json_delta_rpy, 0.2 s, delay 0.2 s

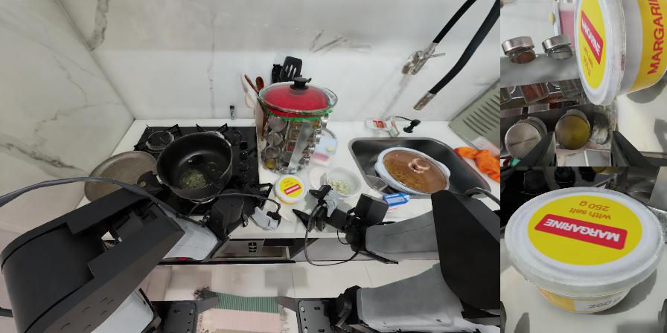R 300 -200 31, 67 66 -35, 71 -71 2, 98. L 321 -68 80, 68 -69 -24, -17 18 -97, 34. Camera 59 -3 554, 60 -2 -80, -1 -100 1

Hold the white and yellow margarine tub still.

{"right": {"position": {"x": -0.1, "y": 1.0, "z": -0.3}}}
